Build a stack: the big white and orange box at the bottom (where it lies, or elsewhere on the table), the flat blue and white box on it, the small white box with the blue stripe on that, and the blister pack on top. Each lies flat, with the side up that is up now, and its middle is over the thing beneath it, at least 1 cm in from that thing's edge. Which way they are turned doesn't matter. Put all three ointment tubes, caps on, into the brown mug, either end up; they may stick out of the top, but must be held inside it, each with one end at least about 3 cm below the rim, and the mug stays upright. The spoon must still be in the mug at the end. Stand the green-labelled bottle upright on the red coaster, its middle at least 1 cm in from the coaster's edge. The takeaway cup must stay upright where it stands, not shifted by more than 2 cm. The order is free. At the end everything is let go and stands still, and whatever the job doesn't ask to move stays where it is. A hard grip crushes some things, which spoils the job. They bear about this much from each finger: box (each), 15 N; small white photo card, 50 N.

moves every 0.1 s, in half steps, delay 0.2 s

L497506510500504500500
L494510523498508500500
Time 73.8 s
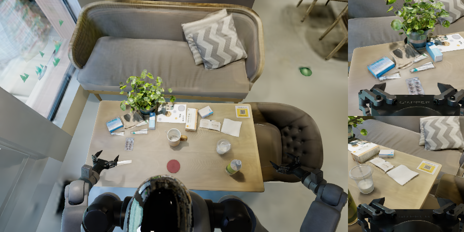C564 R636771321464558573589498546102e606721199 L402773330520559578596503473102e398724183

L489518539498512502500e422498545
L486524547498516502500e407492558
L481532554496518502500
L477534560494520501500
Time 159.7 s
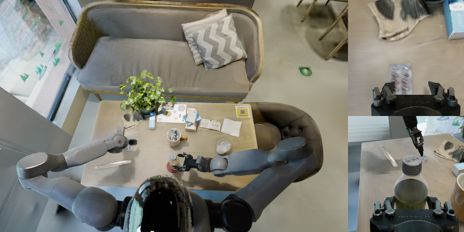C564 R490789319422558524530500595062e614682299 L419810356503595532600499494069e354691285

R498504500 L484510497498496500500
R496502500 L486510497
R496502498e484492519 L486508499
R494502499e480488522 L486508499
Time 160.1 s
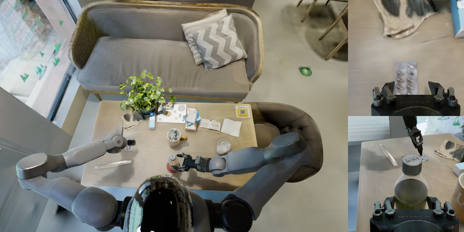C564 R490791319422558524529500596062e611682304 L416812356502595531600499496069e354691284

R496502498 L484510499
L490506499
L494504499
R496496498e493494507
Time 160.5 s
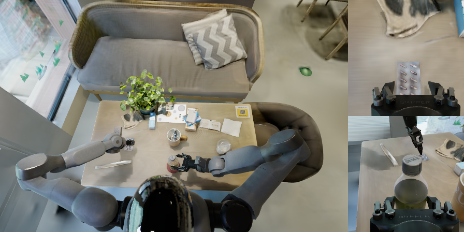C564 R489792318422558524529500596062e609681306 L414813356502595531600499496069e354691283

R496496498e493494507
R498498498
hold
hold
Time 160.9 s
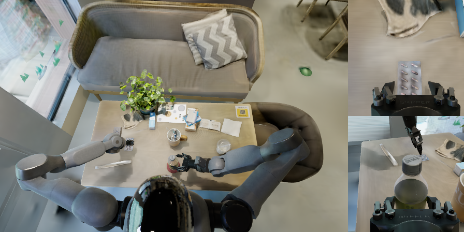C564 R489791318422558524529500596062e608681307 L414813356502595531600499496069e354691283

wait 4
R500498500500498500538
R500498500500498500538
R512488499500500500534
R526480494498500500515
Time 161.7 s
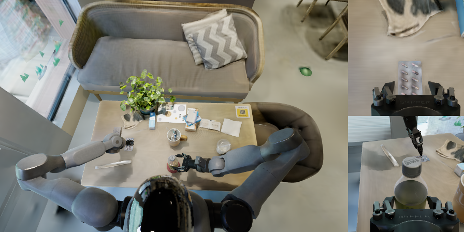C564 R489791318421557524529500596085e609679306 L414813356502595531600499496069e354691283

R541464488e532454457
R551454486e541446438
R555450483
R555450485
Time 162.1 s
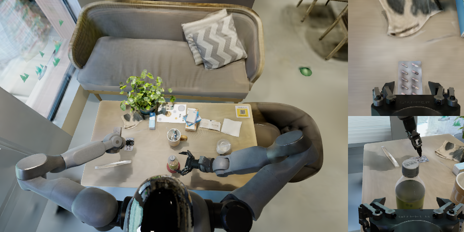C564 R496784316421557523529501596100e614673299 L414813356502595531600499496069e354691283

R534470493
R512490499
hold
R502502498
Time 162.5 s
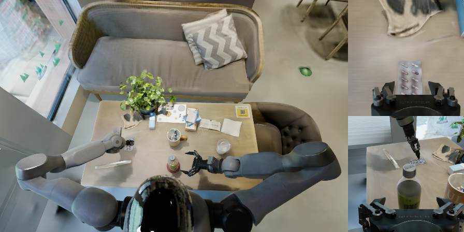C564 R503778315421557523529501596100e620666288 L414813356502595531600499496069e354691284

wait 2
L500510502
L500518502
L498526502500498502500
L496528504
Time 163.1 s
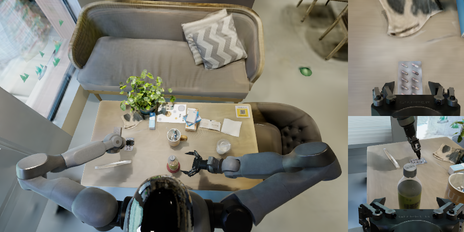C564 R503778314421557523529501596100e620666288 L414815356502595531600499497069e354692285

L498526504
L498514502
L498510504
L498510504
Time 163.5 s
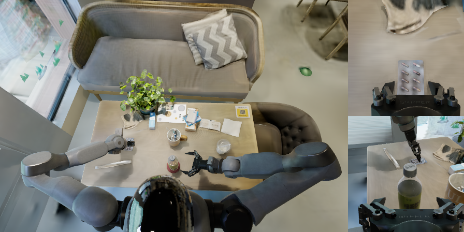C564 R503778314421557523529501596100e620666288 L414820356501595531600500498069e356694287

L498512504
L500512502
L500512502
L500512500
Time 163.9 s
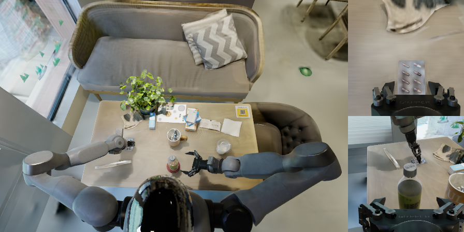C564 R503778314421557523529501596100e620666288 L414822357501595531600500498069e356694288

L500508502
L500504502500500500494
L500502502500500500494
L502500500500500500487
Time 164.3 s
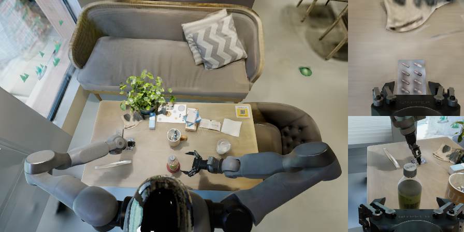C564 R503778314421557523529501596100e620666288 L413823357500595531600500498068e357695289

L500502498500500500487
L500502498500500500487
L500504496498500500487
L499504494498500500487
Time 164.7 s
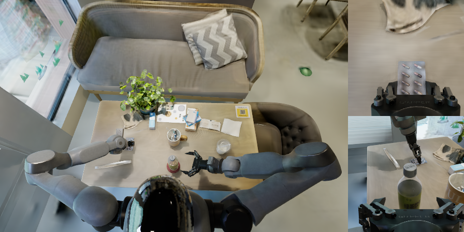C564 R503778314421557523529501596100e620666288 L414823358500595532600500498054e357695289

L499504494498502500487
L499504494498502500487
L499504494498500500494
L499504494498500500494
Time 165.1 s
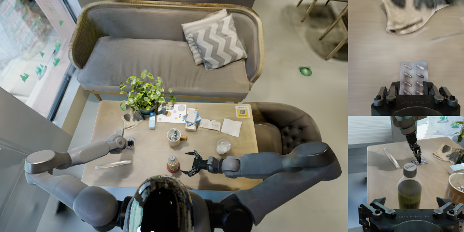C564 R503778314421557523529501596100e620666288 L414823358500595532600500498047e357695289

L499504492498500500494
L499504492498500500504
L499504494
L499504494
L501490494498500500507
L503476494
L519448506500502500500
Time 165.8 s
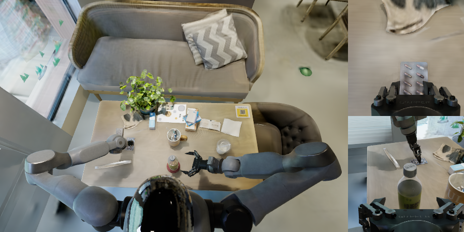C564 R503778314421557523529501596100e620666288 L414823357500595531600500498047e357694289

L536428517502504498500
L559412529504506498500
L567408530502506500500
L582408537504508498500
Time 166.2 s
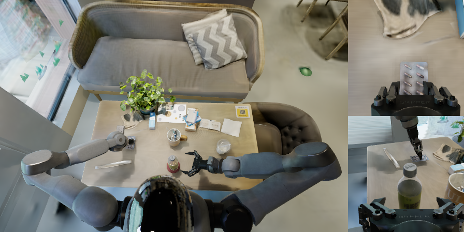C564 R503778314421557523529501596100e620666288 L420809359500596530600501496047e357692290

L583412537504510498500e519498536
L585420535502508500500
L592420540504508498500
L592426540504508498500
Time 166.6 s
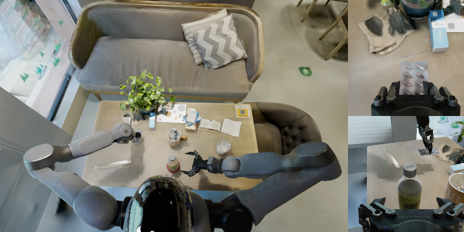C564 R503778314421557523529501596100e620666288 L434795364502595530600501492047e361691297

L584432541502508500500
L574446538502506500500
L561456535504504500500
L557466529
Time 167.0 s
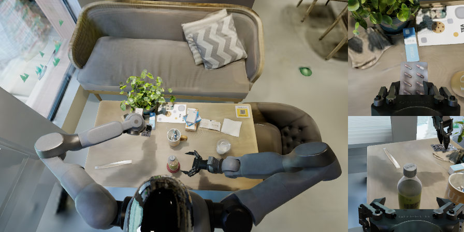C564 R503778314421557523529501596100e620666288 L452783371504595530599500486047e370689309

L561466531502504500500
L563470533
L563472535502504500500
L563478533
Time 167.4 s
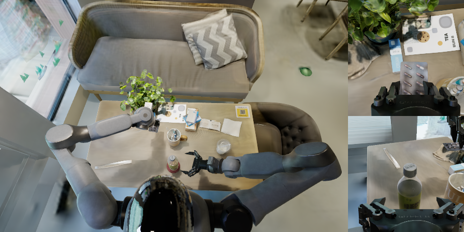C564 R503778314421557523529501596100e620666288 L464777376505595530599500484047e379688318

L563480533502504500500e556480539
L563484533e557480537
L563488535502504500500
L563496533
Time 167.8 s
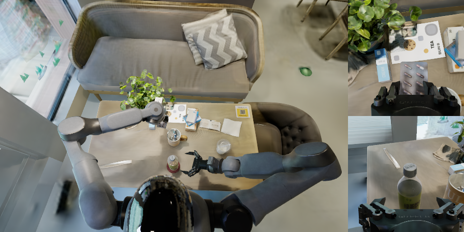C564 R503778314421557523529501596100e620666288 L479774382506595530598500480047e392686327

L565500531502504500500
L565504531
L563508531500504500500
L563512531
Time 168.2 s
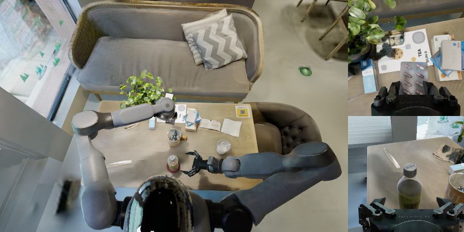C564 R503778314421557523529501596100e620666288 L491775386506595531597501478047e403686332

L563516531502502498500
L561522531502504498500
L559524529
L557528529500502500500
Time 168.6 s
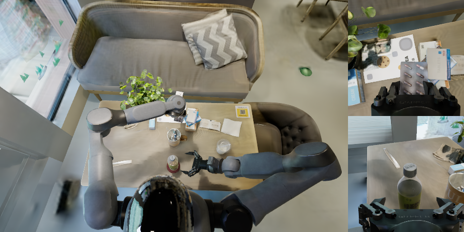C564 R503778314421557523529501596100e620666288 L504779392508595531597500474047e416689336

L557530527500504500500
L549536528
L542536524500502500500
L528528518
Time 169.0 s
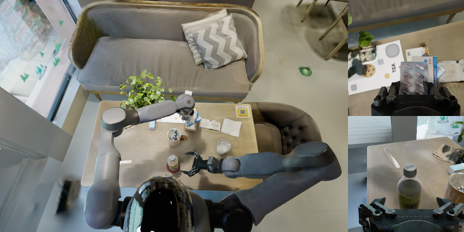C564 R503778314421557523529501596100e620666288 L517785396509595530596500472047e428692337

L515524515
L511526511
L508526505
L508520505
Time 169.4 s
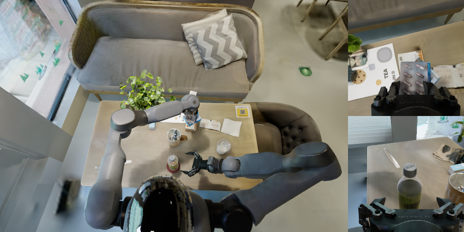C564 R503778314421557523529501596100e620666288 L521791399509595530596500471047e436696337

L506516505e516492501
L506512503e514490501
L503504508502502502500
L505502508
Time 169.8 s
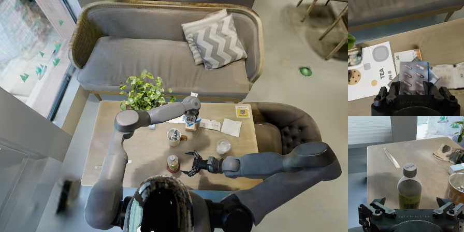C564 R503778314421557523529501596100e620666288 L523795399509595530596500471047e439696337

L502506504
L502510502
L502510502
L502504502
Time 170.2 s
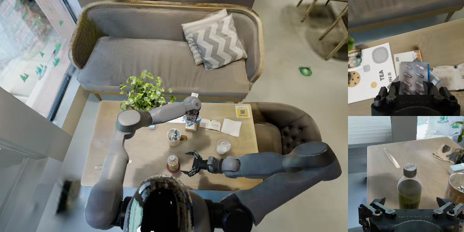C564 R503778314421557523529501596100e620666288 L523797400509595530596501470047e440697337

hold
hold
hold
L502498502500500500524
L502498500500500500524
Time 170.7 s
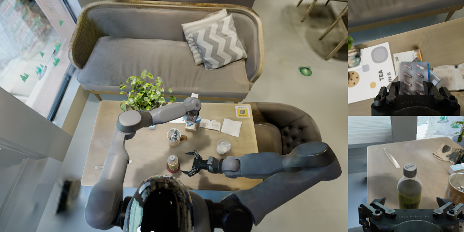C564 R503778314421557523529501596100e620666288 L523797400509595530596501470047e440697337

L500480496500500500517
L499464494
L499436494
L499422490
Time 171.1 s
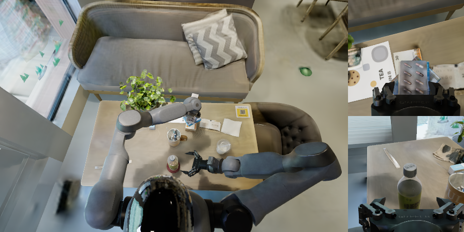C564 R503778314421557523529501596100e620666288 L523793399508595530596501471070e439694337

L499404488
L501392486
L501404488
L501422488e480480500
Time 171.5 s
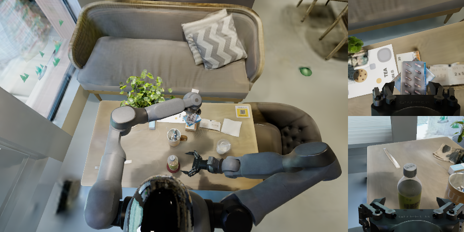C564 R503778314421557523529501596100e620666288 L522775396508595530596501471070e435687338

L497462492e486500499
L504486496
hold
hold
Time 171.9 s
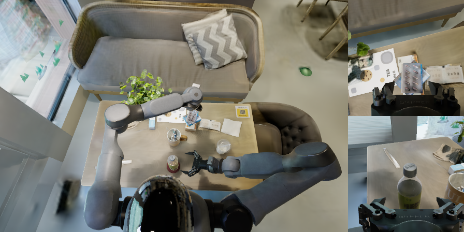C564 R503778314421557523529501596100e620666288 L522767395509595531596501471070e433684338

hold
hold
hold
hold
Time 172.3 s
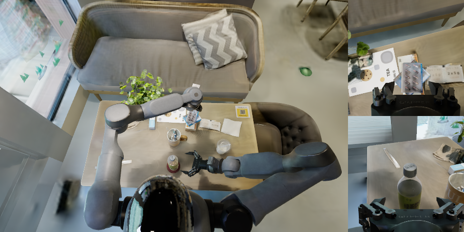C564 R503778314421557523529501596100e620666288 L522767395508595530596501471070e433684338

hold
hold
hold
hold
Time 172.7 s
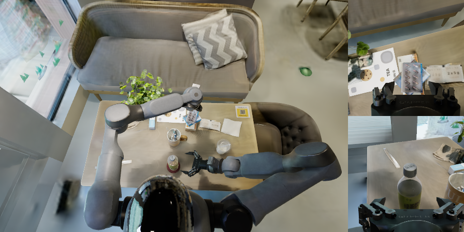C564 R503778314421557523529501596100e620666288 L522767395509595530596501471070e433684338

hold
hold
hold
hold
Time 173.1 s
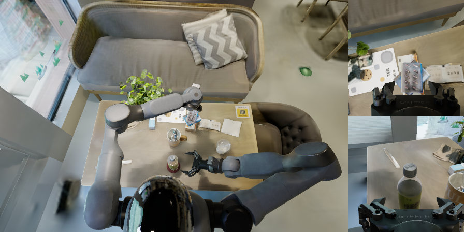C564 R503778314421557523529501596100e620666288 L522767395509595530596501471070e433684338

done
